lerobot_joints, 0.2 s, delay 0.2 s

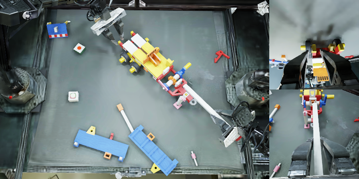R joints 77 1 46 135 -89 -34, -120 -284 115, 65 58 -49, 68 -74 3, 15. L joints 44 23 5 146 -67 105, 207 75 73, -37 -35 -86, 69 -73 0, 27. Camera -362 5 993, 35 0 -93, 1 -100 0
{"right_j1.pos": 76.8, "right_j2.pos": 1.1, "right_j3.pos": 46.3, "right_j4.pos": 134.9, "right_j5.pos": -89.0, "right_j6.pos": -34.3, "right_grip.pos": 25, "left_j1.pos": 43.9, "left_j2.pos": 22.6, "left_j3.pos": 5.1, "left_j4.pos": 145.7, "left_j5.pos": -66.7, "left_j6.pos": 105.4, "left_grip.pos": 45}

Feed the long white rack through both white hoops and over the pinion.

{"right_j1.pos": 76.8, "right_j2.pos": 1.1, "right_j3.pos": 46.3, "right_j4.pos": 134.9, "right_j5.pos": -89.0, "right_j6.pos": -34.3, "right_grip.pos": 0, "left_j1.pos": 43.0, "left_j2.pos": 23.6, "left_j3.pos": 5.7, "left_j4.pos": 145.1, "left_j5.pos": -64.9, "left_j6.pos": 105.8, "left_grip.pos": 46}
